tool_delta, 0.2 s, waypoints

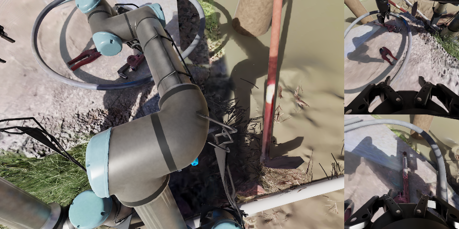R -221 600 607, 20 94 27, 81 0 -59, 78. L -698 472 519, 34 94 8, -17 14 -97, 88. Camera 1033, -10 90 41, 99 11 0

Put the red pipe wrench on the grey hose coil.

R508501477500500500501
